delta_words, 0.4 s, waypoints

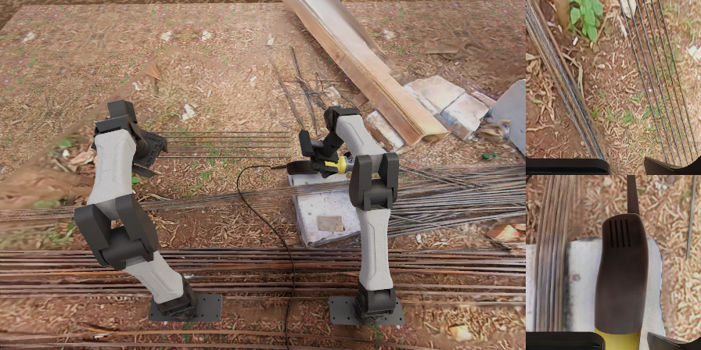R 206 843 549, -35 94 -5, -8 3 100, 74. L -328 694 477, -18 91 36, 34 -29 90, 73. Camera 959, -2 85 52, 100 2 0

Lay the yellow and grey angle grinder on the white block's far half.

R right 38 up 85 near 52 tipaway 6 tipleft 2 L right 0 tipaway 0 open 1
